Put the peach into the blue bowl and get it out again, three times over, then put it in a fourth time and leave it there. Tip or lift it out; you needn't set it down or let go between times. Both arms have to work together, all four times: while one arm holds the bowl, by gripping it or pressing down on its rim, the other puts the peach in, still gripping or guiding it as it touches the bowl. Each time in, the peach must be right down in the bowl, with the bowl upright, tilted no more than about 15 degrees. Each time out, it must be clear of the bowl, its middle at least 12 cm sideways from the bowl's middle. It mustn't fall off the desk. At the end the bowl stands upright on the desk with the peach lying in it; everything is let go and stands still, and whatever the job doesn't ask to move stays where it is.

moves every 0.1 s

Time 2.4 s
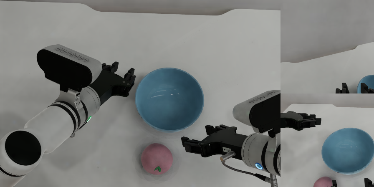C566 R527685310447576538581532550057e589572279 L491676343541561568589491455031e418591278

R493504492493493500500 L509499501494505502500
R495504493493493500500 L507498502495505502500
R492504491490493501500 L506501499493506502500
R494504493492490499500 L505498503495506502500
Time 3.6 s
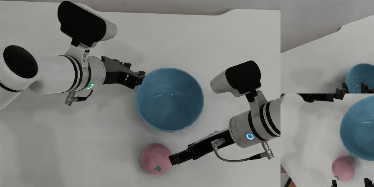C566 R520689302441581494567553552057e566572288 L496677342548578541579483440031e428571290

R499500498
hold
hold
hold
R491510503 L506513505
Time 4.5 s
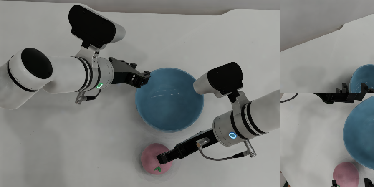C566 R514695304442581494567553552057e561579286 L499685346547578542579484441031e434580288

R488514499 L507520499
R490511498 L506516498
R492509498 L504513498500500500494
R494509498 L503511497500500500494
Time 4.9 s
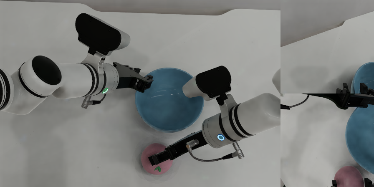C566 R511699304442581493567553553057e558585284 L501691346547578542579484441027e437586286

R495508497 L503510497500501500494
R495507498 L502509498
R496505498 L502507498
R496505498 L502507497499500500489
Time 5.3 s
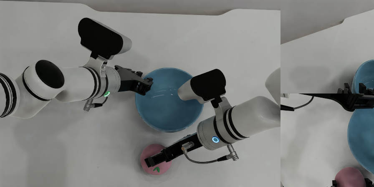C566 R509701304441581493567553553057e557588283 L502694346548578541579484441021e439589284

R496506498 L502507497500500500494
R497504498 L501506497500500500493
R499503498 L501503498499500500491
L500501499500500500495
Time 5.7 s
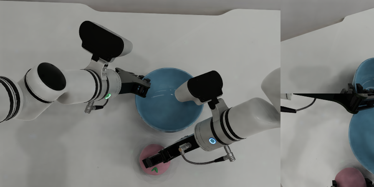C566 R508702304441581493567553553057e557589282 L502695346547578541579483441008e440591283

R501501499500500500494 L501500499500501500494
R501501499500500500494 L500501499500500500495
R501501499500501500488
R501501499500501500488
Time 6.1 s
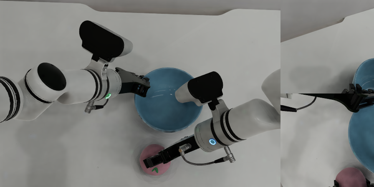C566 R508702304441581493567553552050e557590282 L502695346547578541579484441004e440591283

R501501500500500500488
R501501500500500500488 L501501499500500500504
R501501500500500500494
R501501500500500500494
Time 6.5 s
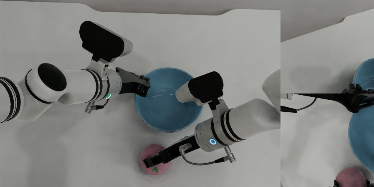C566 R508702304441580493566553552050e557590281 L502695346547578542579484441004e440591283

R501501500500500499494
R501501500500500499504
hold
hold
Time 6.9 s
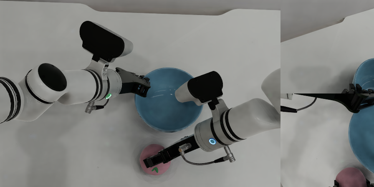C566 R508702304441581493567553552050e557588282 L502695346547578542579484441004e440591283

hold
R501495500
R501488500
R501474503504503495500
R500464507509505490500
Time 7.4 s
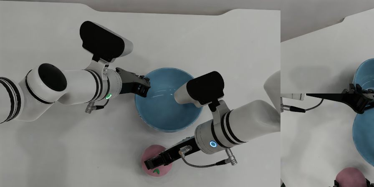C566 R508696302445584497570548554050e558578286 L502695346547578542579484441004e440591283

R501457511510506488500
R504457514510507488500
R506461518509508488500
R510465520508509488500
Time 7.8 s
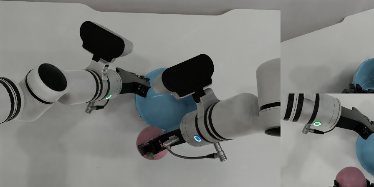C566 R506680307459590513580528553050e566560289 L502695346547578542579484441004e440591283

R518482528509509487500
R516496537512504486500
R505500522506502492500
R500506518504501495500
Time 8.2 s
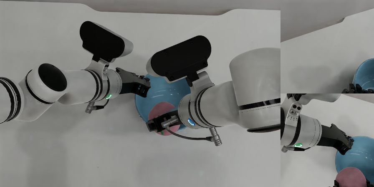C566 R511677318474593527586510549050e568561289 L502695346547578542579484441004e440591283

R506513526505503494500
R508516530506503492500
R504522523503501495500
R502527517
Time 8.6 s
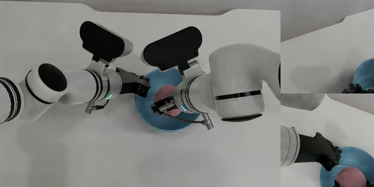C566 R514685330483593534588499547049e562567289 L502695346547578542579484441004e440591283

R502527513
R500518507
R498516502
R499517501
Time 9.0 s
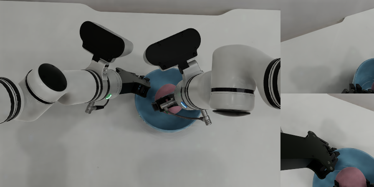C566 R515693334483593533588499547049e558574288 L502695346547578542579484441004e440591283

R499516500
R498513499
R499511500
R499509500
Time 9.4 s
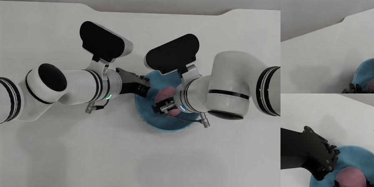C566 R515698335483593533588499547049e557579286 L502695346547578542579484441004e440591283

R499506499
R498506499
R499507499
R498508499
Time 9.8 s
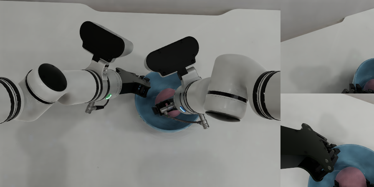C566 R515700335483593533588499547049e556581286 L502695346547578542579484441004e440591283

R498506498
R499503498
R499502497
R499502496
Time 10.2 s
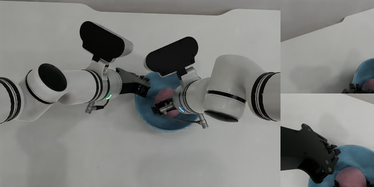C566 R515700336483593534588500547049e556582285 L502695346547578542579484441004e440591283

R500503496
R500503496
R500502496
R500502496
R500503496
R500503496
R500502496
R500502496
R500503496
R500503496
R502488496
R504473496
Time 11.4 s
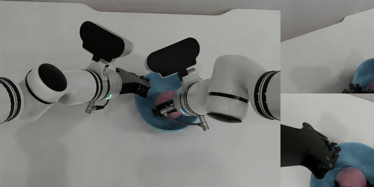C566 R515698333482593532589501546049e558578286 L502695346547578542579484441004e440591283

R514456502
R525448504
R540454505
R549463504
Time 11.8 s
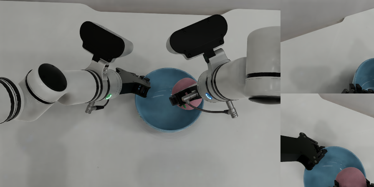C566 R526680333482593532588500548049e568561289 L502695346547578542579484441004e440591283

R548479501
R541491500
R537498498
R523499498
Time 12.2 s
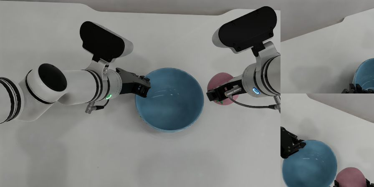C566 R543677334483593533588499547049e579555286 L502695346547578542579484441004e440591283

R523500498
R528502497
R528503498
R496498502
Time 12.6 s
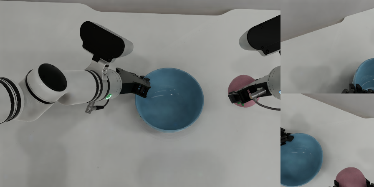C566 R552678333484593533589499546049e582554285 L502695346547578542579484441004e440591283

R470495503
R470496502
R473500501
R469502502
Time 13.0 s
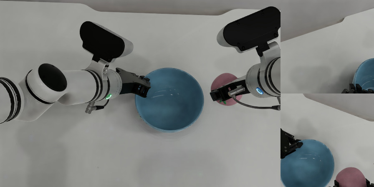C566 R541677334483593533589500546049e578555286 L502695346547578542579484441004e440591283

R459501503
R475501501
R476507501
R472513503
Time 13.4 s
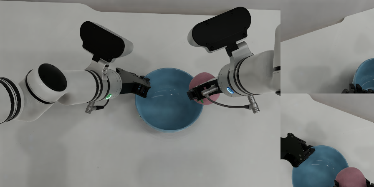C566 R530679334483593533589499546049e571559288 L502695346547578542579484441004e440591283

R462516501
R469522500
R474528499
R477530498
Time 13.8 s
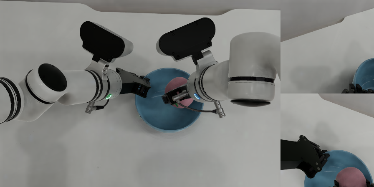C566 R519688336483593534588499547049e561568289 L502695346547578542579484441004e440591283

R482534496
R488536496
R493524494
R495514495
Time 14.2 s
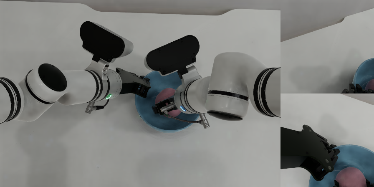C566 R515699335483593533588499547049e556579286 L502695346547578542579484441004e440591283

R498510499
R499507499
R498503498
R500487497
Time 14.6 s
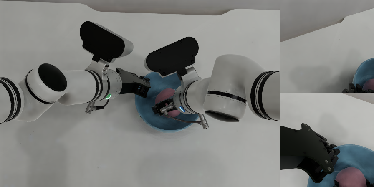C566 R515700334483593533589500546049e556579286 L502695346547578542579484441004e440591283

R503473497
R514457502
R525449504
R540454504
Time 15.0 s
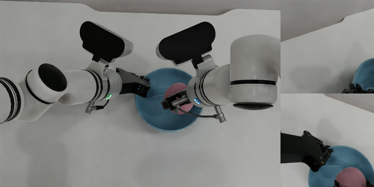C566 R522684333482593532588501547049e564564289 L502695346547578542579484441004e440591283

R549463504
R548480502
R540491500
R536497497
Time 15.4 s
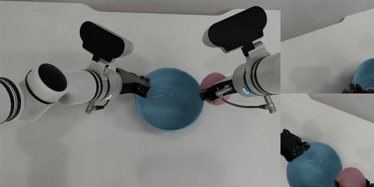C566 R539677334483593533588499548049e576555287 L502695346547578542579484441004e440591283

R524498498
R523500499
R528503497
R527503498
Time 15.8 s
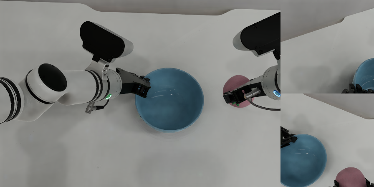C566 R551678333483593533588499548049e580553286 L502695346547578542579484441004e440591283

R495498502
R469495504
R471496503
R474500500
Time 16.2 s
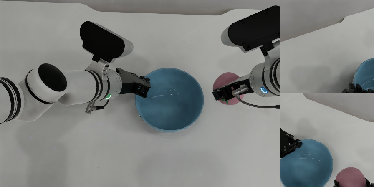C566 R544677334483593533589500546049e577553286 L502695346547578542579484441004e440591283

R469502501
R459501502
R476501502
R476507502
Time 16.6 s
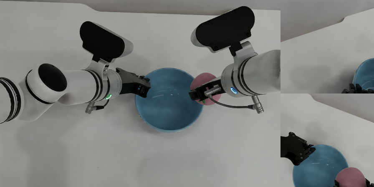C566 R532678334483593533589500546049e571557288 L502695346547578542579484441004e440591283

R472513503
R462516500
R469523499
R474528499
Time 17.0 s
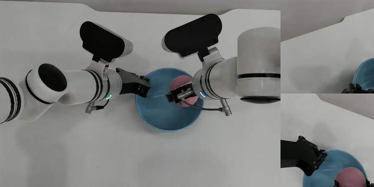C566 R521685335483593534588499547049e562565289 L502695346547578542579484441004e440591283

R478530497
R483533496
R488537496
R493525495
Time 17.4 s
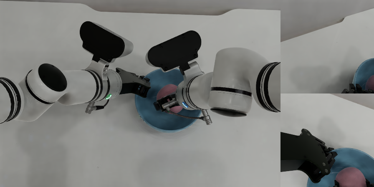C566 R516697335483593534588499547049e556577287 L502695346547578542579484441004e440591283

R495514494
R498510499
R499507499
R498503498
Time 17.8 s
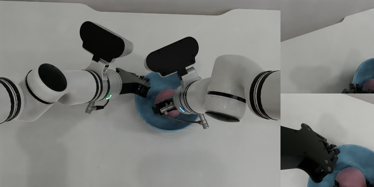C566 R515700335483593534588499547049e555579286 L502695346547578542579484441004e440591283

R501488497
R503473497
R514456502
R524448504
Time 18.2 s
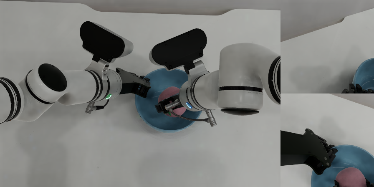C566 R518689333482593532588501547049e559568289 L502695346547578542579484441004e440591283

R540454504
R548463504
R548480502
R540492500
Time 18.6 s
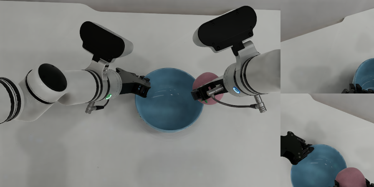C566 R536677334483593533588499548049e572555288 L502695346547578542579484441004e440591283

R537498497
R523498498
R523500499
R527503497
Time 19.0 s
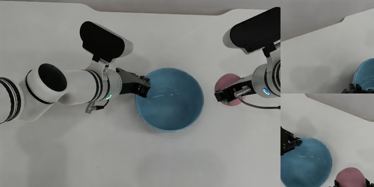C566 R547677333483593533588499548049e577552286 L502695346547578542579484441004e440591283

R527503498
R494497502
R469494504
R471496502
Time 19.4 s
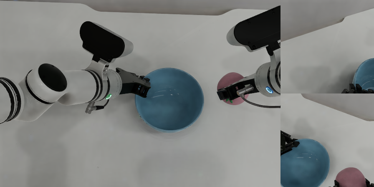C566 R545676334483593533589500546049e576552287 L502695346547578542579484441004e440591283

R475501500e497508502
R470503501
R461502501
R476501501
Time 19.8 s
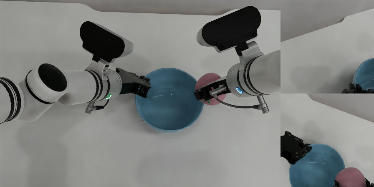C566 R534677334483593533589500546049e572556288 L502695346547578542579484441004e440591283

R476507502
R473513503
R462516500
R468523500
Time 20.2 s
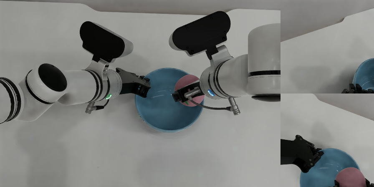C566 R523682335483593534588499547049e564562289 L502695346547578542579484441004e440591283

R475527500
R480527497
R486519496
R491517496
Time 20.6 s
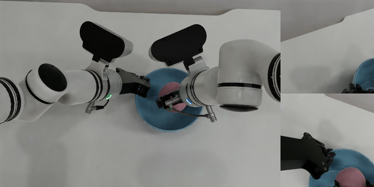C566 R517691335483593533588499547049e557571289 L502695346547578542579484441004e440591283

R495516499
R496516497
R496513498
R496510498
